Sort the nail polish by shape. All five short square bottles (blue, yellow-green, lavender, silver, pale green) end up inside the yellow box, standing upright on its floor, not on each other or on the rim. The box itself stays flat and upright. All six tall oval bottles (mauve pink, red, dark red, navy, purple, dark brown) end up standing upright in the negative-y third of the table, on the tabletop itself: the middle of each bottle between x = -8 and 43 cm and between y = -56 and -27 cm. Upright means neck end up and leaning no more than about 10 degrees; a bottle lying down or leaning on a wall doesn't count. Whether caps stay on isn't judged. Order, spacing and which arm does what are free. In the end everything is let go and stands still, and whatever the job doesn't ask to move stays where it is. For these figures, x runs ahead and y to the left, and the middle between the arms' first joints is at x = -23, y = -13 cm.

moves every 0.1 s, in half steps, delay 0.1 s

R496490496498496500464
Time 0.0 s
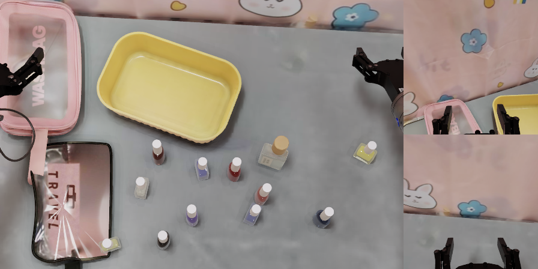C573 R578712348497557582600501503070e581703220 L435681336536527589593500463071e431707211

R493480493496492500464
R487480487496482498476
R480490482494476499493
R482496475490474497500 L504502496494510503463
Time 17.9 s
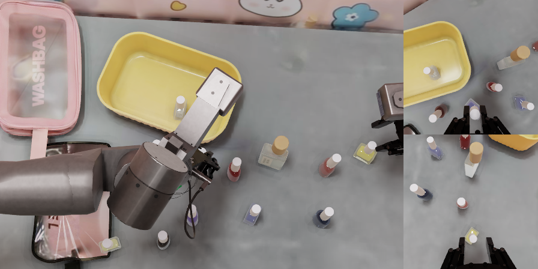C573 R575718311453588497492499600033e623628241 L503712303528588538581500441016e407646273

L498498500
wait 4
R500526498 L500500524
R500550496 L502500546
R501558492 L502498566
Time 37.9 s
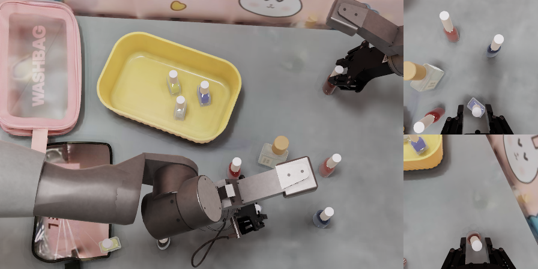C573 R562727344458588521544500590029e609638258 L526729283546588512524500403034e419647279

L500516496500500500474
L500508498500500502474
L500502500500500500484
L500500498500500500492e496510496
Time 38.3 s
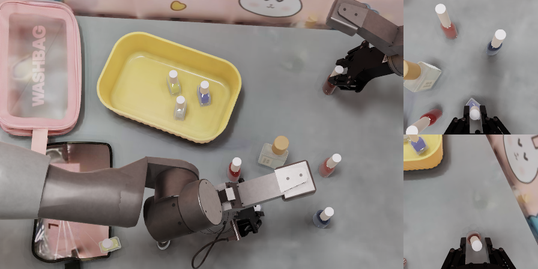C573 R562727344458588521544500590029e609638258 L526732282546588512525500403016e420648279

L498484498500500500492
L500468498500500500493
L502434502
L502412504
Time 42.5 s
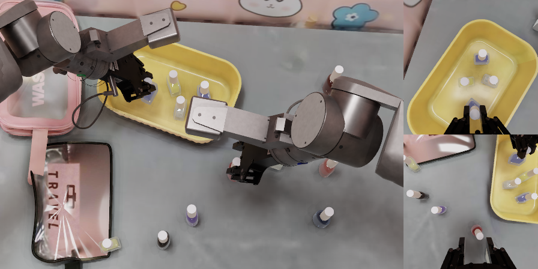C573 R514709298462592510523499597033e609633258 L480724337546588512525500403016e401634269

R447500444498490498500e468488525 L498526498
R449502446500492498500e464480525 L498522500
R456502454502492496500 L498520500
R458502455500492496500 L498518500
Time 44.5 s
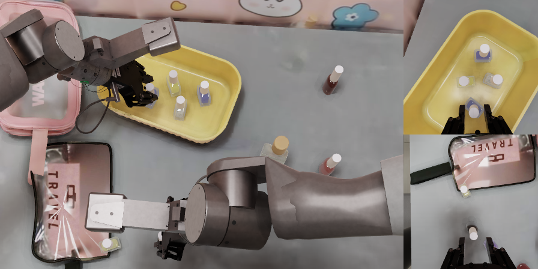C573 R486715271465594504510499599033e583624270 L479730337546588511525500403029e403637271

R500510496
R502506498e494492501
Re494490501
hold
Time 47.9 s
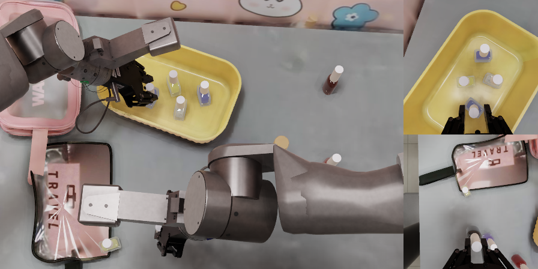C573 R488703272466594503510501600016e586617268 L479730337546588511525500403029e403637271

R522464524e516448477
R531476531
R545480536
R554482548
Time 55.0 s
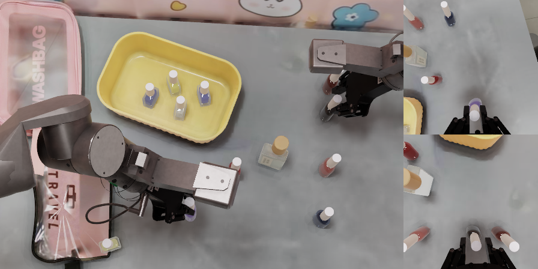C573 R561727330466594504510499599030e608630258 L498710281545588486473499404016e394633262

hold
hold
L522498494
L543498488
L559498481
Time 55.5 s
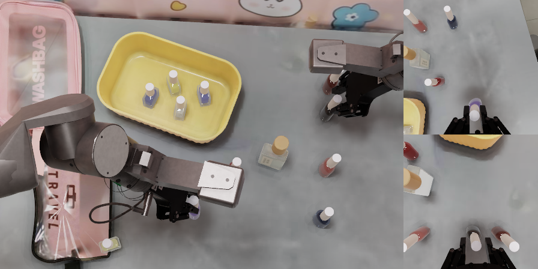C573 R561727330466594504510499599030e608630258 L501709280546588487473500404016e396633264

L562498479
L564498478
L567498480
L567500480
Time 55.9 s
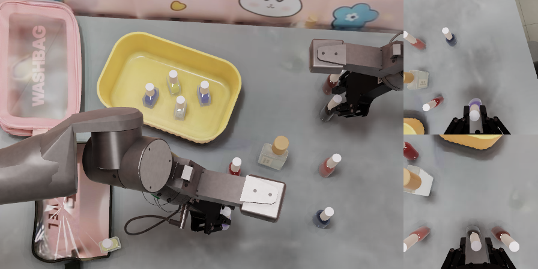C573 R561727330466594504510499599030e608630258 L514709276545588487473500404016e405636272

L566500478
L566498478
L567498480
L567500480
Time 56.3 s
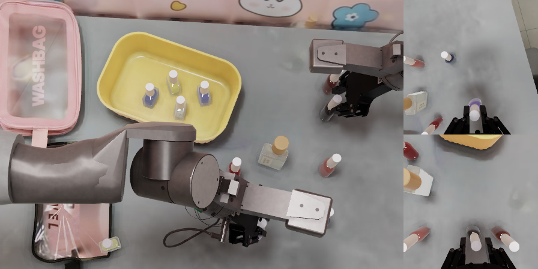C573 R561727330466594504510499599030e608630258 L527709272545588487473500404016e417640279

L566502478
L564506478e568502520
L563508481e566494518
L553512489
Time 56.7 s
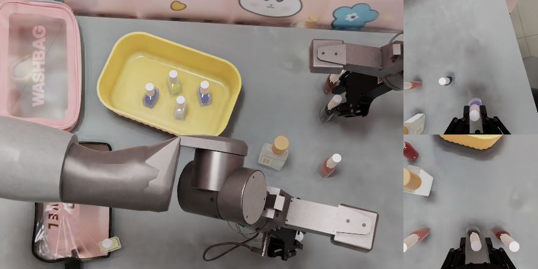C573 R561727330466594504510499599030e608630258 L540710267546588486473499404016e430643284

L549514488
L541520486
L539520487e545484506
L531524491e541476505
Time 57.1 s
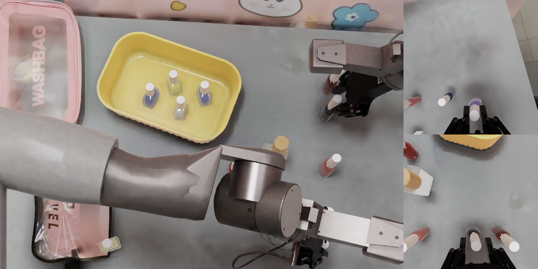C573 R561727330466594504510499599030e608630258 L550713264546588486472499404016e441645285

L522526502
L516526499
L516526497
L510526499e518494500
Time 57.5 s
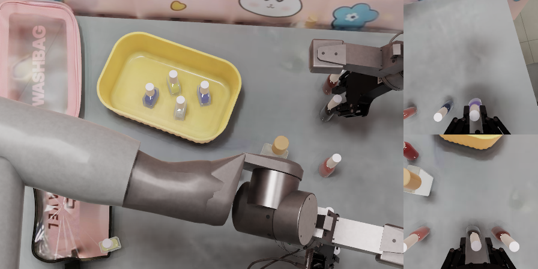C573 R561727330466594504510499599030e608630258 L554718263546588487472500404016e447643286

L506526499e514490501
L500524504
L500520504
L502512504
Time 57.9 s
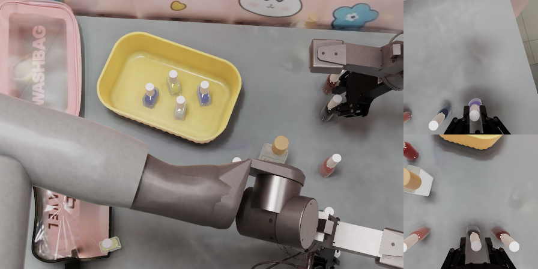C573 R561727330466594504510499599030e608630258 L555723262546588486472500404016e449643286

L502510502
L502512502
L500512502
L502512502
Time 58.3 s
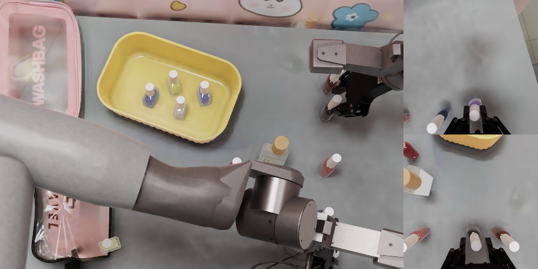C573 R561727330466594504510499599030e608630258 L555725262546588487472500404016e449644286

L502512502
L500508502500500500515
L500504502500500500515
L502500502500500500511
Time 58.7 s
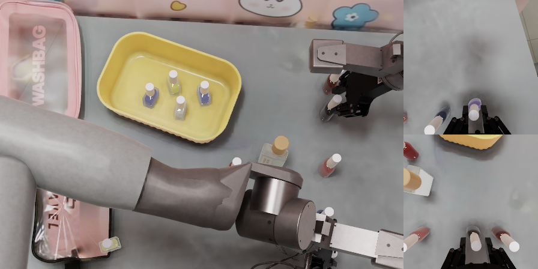C573 R561727330466594504510499599030e608630258 L555727262545588486472499404023e449645285

hold
hold
hold
L500480502
L500458502
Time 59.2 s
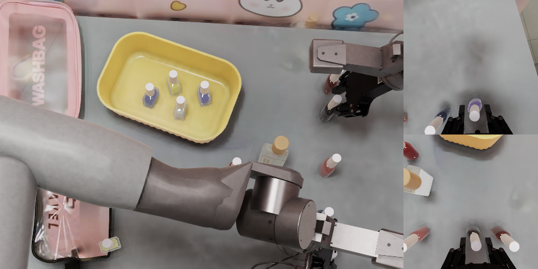C573 R561727330466594504510499599030e608629258 L555726263545588486472499404030e449644286

R500476500 L486450501502502500500
R500452500 L468456501502506502500
R488434497500500498500 L450470502502510504500
R475430490500500496500 L440478507502510504500
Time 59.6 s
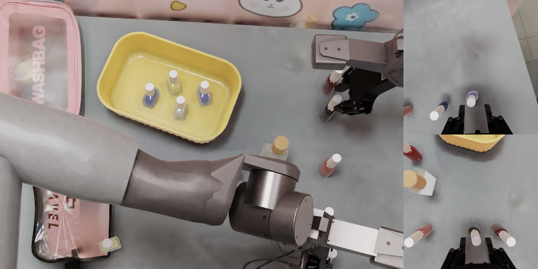C573 R561721329466594504511500599030e608627257 L551718262544589485469499405030e446639286

R479454492 L460490505502506504500
R471468484502498498500e505488494 L458494504502508504500e472464496
R459472471499500494500 L440494501502512504500e459458491
R441472467499498494500 L428496508503510506500
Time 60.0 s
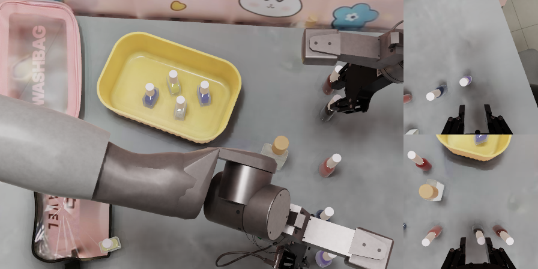C573 R557713326470595504511500599030e609622256 L541716263541590483463500407030e438632285

R439480465499498492500 L428498506503510506500
R437490463499496492500 L430500506503512506500
R437492463499496492500 L430500504503512506500
R439496463499498492500 L430500504504512506500e446484481
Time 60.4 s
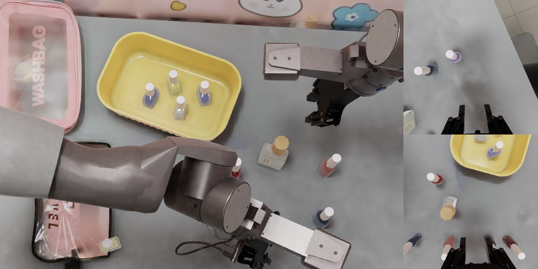C573 R545710319475597503511500599030e607618257 L527716264535592482455500411030e428625282

R439498463499498492500 L430500504502512504500e444488477
R445500465499498494500 L432500502500510504500
R447500466499498494500e481510516 L430500504503510506500
R453504470499498494500e479512516 L430498502504512506500
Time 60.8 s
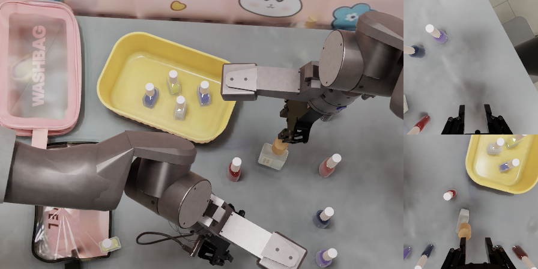C573 R534710312481598503511499599030e602617260 L512716265531593480447500415030e417622278

R453506470498496496500 L430498504504512504500
R460506473498498496500 L430500504502512504500e447492464
R464506477500498496500 L430500504503510506500e447498462
R468508479500498496500 L434498502502510504500
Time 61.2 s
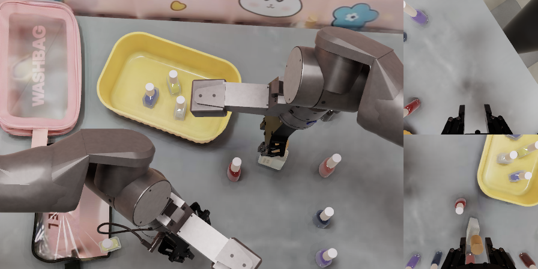C573 R526711307485599503511499599030e598619263 L498716266525595480439500421030e407618271

R470510480 L436498501502510504500
R472510480498500496500 L440500501502508504500
R474510482e473490510 L446500501502508504500
R477512486e475486508 L450500500502508502500
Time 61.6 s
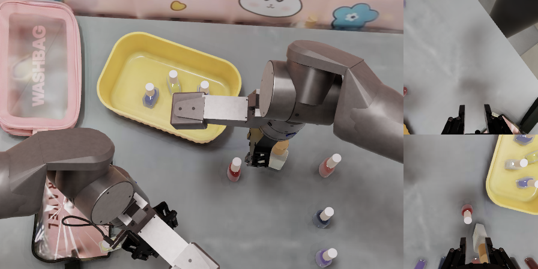C573 R521712303488599502511500599030e594620265 L485716267521596481433500426030e398618263

R487512493502498496500 L454500502502508502500e459522461
R487512491 L460500501502506502500e463528465
R487514489 L468500499502506500500
R491516493 L470500499
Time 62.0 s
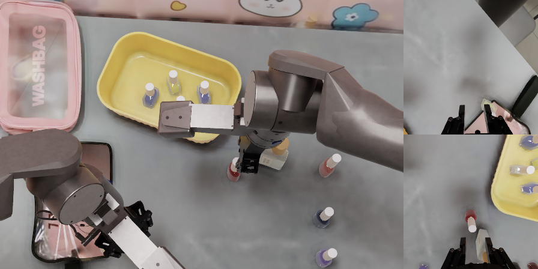C573 R518715302489599503510499599030e591619266 L475716267518597482429500430030e391620256

R494514495e484490503 L470502499500504502500
R496508496e482480502 L474502500500504502500
L476502500502504500500e480520476
L478502500502504500500e480522476
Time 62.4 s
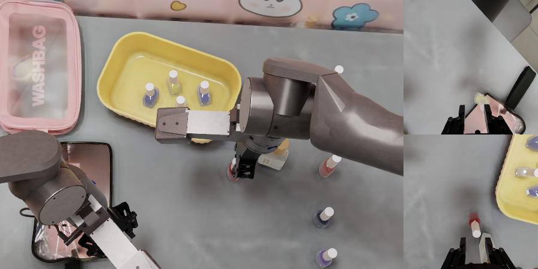C573 R517717301489599502510499600030e589618267 L469717268516597482426500433030e387622251

L484502497
L490500499500502500500
Re486480499 L490502499
Re484478499 L488502501500502502500
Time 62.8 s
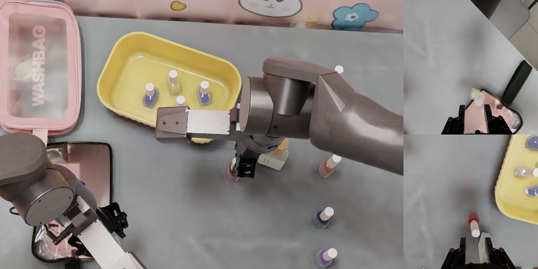C573 R517717301489599502510500600030e589617267 L466717268516597482425500434030e385624248

R504500504 L490502499
L492504501502502500500
L490506501
L494504499
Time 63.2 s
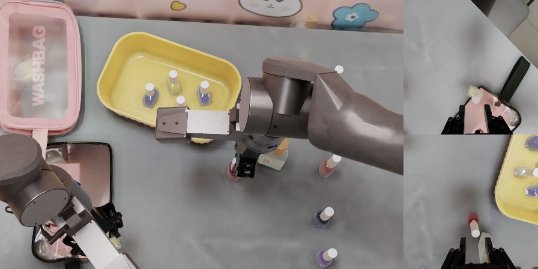C573 R517717301489599502510499600030e587615267 L464718268515597483424500435030e384625246

Re490486499
Re490488499
hold
hold
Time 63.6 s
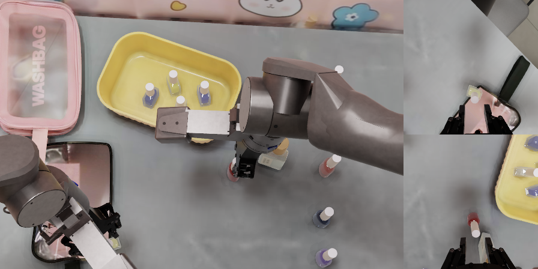C573 R517717301489599502510499600030e586613267 L463718268515597483424500435030e383625246

hold
hold
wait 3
R498518502 L502508498500512500500
R498538504 L502516496500522500500
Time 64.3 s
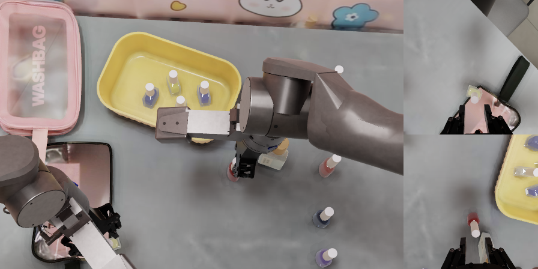C573 R517717301489599502510499600030e586614267 L463718268515597482423500437030e384625246

R502546498 L500538498500514500500
R502542496 L500554500498506500500
R500532498 L497552494
R500524498 L498542496e501532510
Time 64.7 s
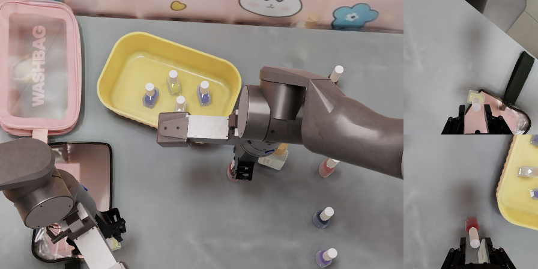C573 R517725302489599502510499599030e585618268 L464726268513597481417501444030e386626250

R500514498498500498478 L498530498e498532502
R502506498498500498478 L502522498
R502502500500500500487 L502512500500498500478
R502502500500500500493 L500504502500498500478
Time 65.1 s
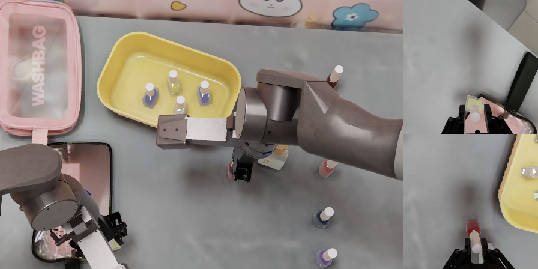C573 R517727302489599502510500600016e584619269 L463731267513597481417500444025e386630252

R502488498500500500493 L500502502500500500487
R500472498500500500493 L502502502500500500492
R500444500 L502484502500500500493
R498424502 L500468500500500500493e488502483
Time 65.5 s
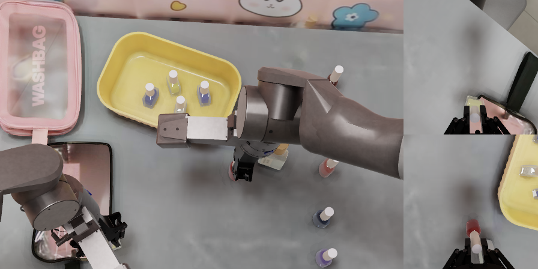C573 R517724301490599501510500600016e585617268 L463731267512597480417499444016e386630252

R498420504 L502436504e483494471
R498424504 L504416502
R500456502 L505432508
R500484504 L505460508
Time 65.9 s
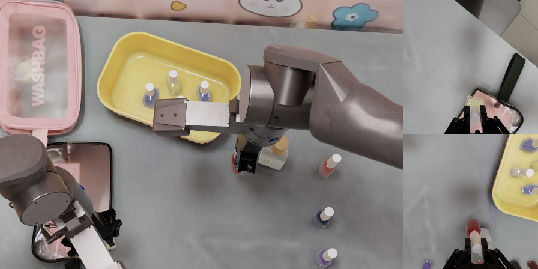C573 R517710302490599502510499600016e586609265 L463719267512597480417499444016e384629247

L502474502
Re490484497 L502480502
Re490482495 L502482502e502478498
L502484502e502476498
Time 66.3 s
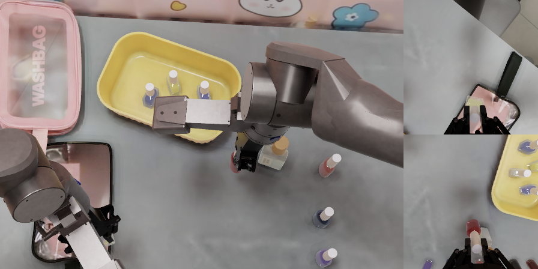C573 R517709302489599501510500599016e586607264 L463714267513597480417499444016e383627246

L498484502
L500484500
L502488500
L502494502
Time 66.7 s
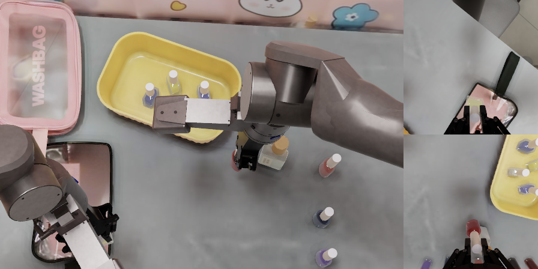C573 R517709302490599502510499599016e585606264 L463711267512597480417499444016e383625245

hold
hold
hold
R504474500 L504490518500492500490
R508448501 L507482538500484500490
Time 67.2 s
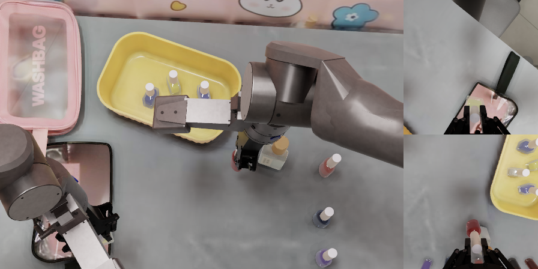C573 R517708301490599501510500600016e585605263 L464710267513597480418499443016e384624246

R525438514 L507486560502476500490
R540440521 L508492568502474500490
R529464516 L506496544502484500490e513478517
R538476517 L506498544500482500490e516476519
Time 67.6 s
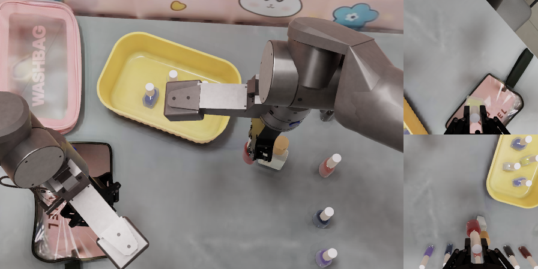C573 R522697303490599501510500600016e588599259 L465708278516597483427500431016e386622249

R556480519 L505498558500476502490
R568484526 L506500572502472502490
R569490528 L508502570500472500490
R570498526e545520488 L508502570500472500490
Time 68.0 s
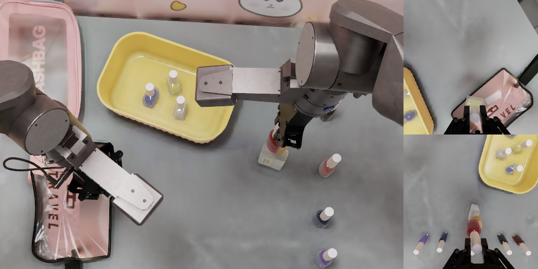C573 R533694307490599501509500600016e593597255 L467707289519597486440500420016e390619254

R570502526e547530490 L508502572500472502490
R562516521 L510502569500472502490
R562522521 L510502571502472500490
R560536519 L508502570502472500490
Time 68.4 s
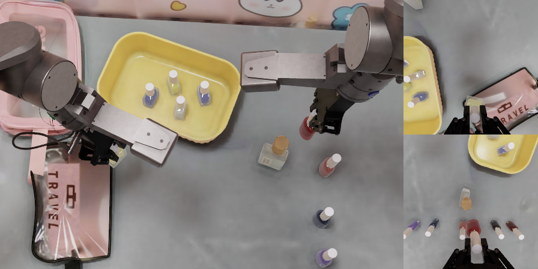C573 R546695312490599502509499600016e601601253 L469707303521597490458500409016e395618260

R556542517e532546501 L508502570500472500490
R545550512e533554505 L510502569500472500490
R531552507 L508502572500472500490
R520550504 L508502570500472500490
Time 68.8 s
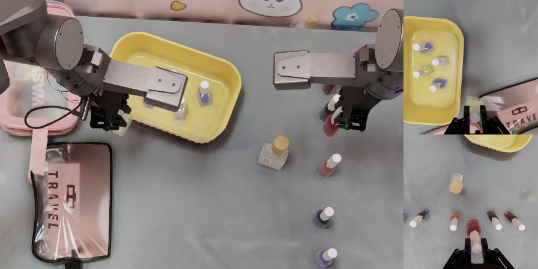C573 R556704315490599502509499600016e606608253 L471707317523597494477500403016e400618265

R519548506 L508502572500472500490
R514546503e513542507 L510502569500472502490
R512544501e515544507 L510502569500470502490
R506540497 L510508567502472500490
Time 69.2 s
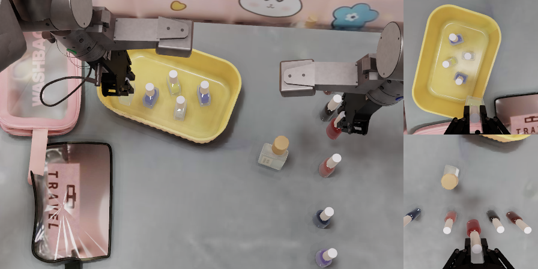C573 R560713316490599502509499600016e608615254 L473707331523597499498499400016e407620271

R506536501 L508516566502474500490
R504530502 L507526554500478500490
R504530500 L506530548500482500490
R502528500 L503536536498486500490
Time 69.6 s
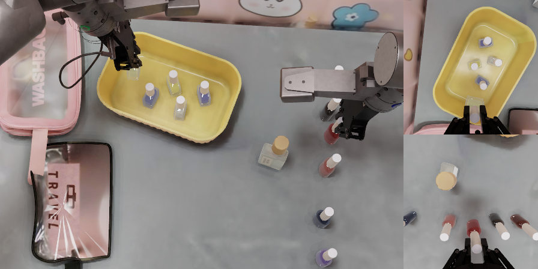C573 R560720316489599502510499599016e609619255 L475710343523597504515500401016e414623276

R502528500 L502540528500488500490
R502524500e504526504 L502540518500490500490
R504522500e504526502 L501538510498494500490
R502518498 L501536508
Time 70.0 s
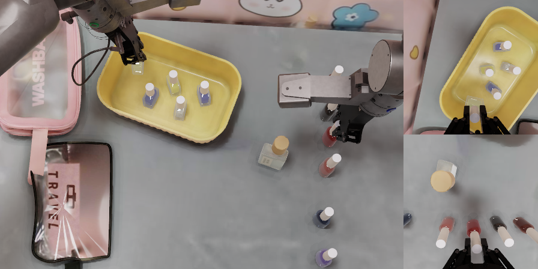C573 R560724317490599502509499600016e609623256 L475718348523597505523500403016e418628279

R502516500 L501534508500498500490
R502510502500500500515 L500530504
R502504502500500500515 L500528502
R500502502500500500511 L502524500
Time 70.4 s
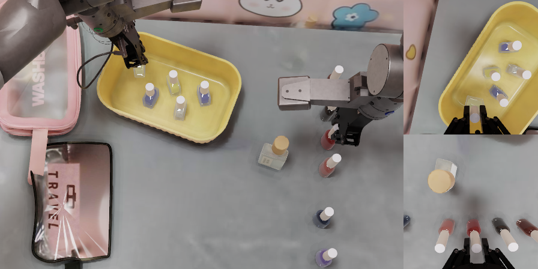C573 R561727316489599502510499600023e609625257 L475724349523597505524500403016e420632280

L502522500
L500514500
L500512502
L500514502
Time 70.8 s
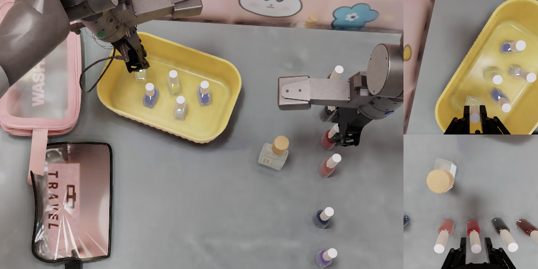C573 R561727316489599502510499600029e609625257 L476727349523597505524499403016e421634281

L500514500e498516500
L500512500e498516500
L500514500
L496510500500498502515
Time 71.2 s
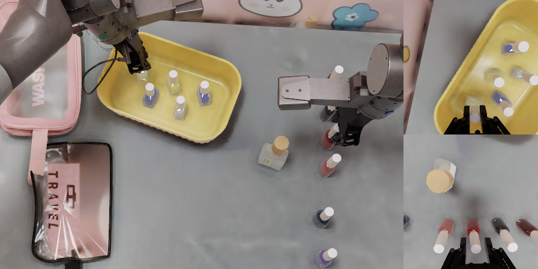C573 R561727317489599502510499600029e609625257 L476730349523597505524500403016e421636281

L498506500500498502515
L500502502500500500511
hold
hold
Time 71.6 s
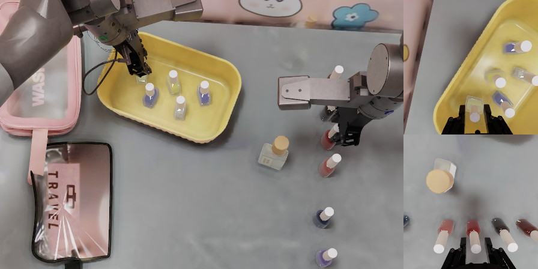C573 R561727317489599502510499600029e609625257 L476730349523597505524500403029e421636281

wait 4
R500484500 L500482500
R500468500 L500462500
R502444502 L500434502
R502432502 L498416502
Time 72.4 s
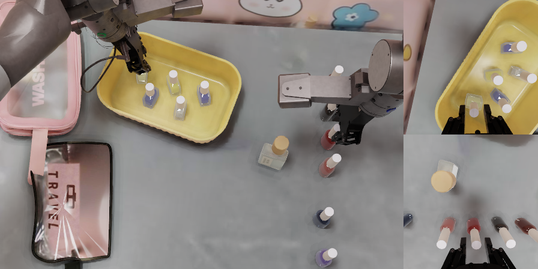C573 R560723316490599501509500600029e609623256 L476726349522597505524499403029e420634281

R500432504 L498418504
R500438504 L498426504
R500464502 L498460500
R500486502 L498486502
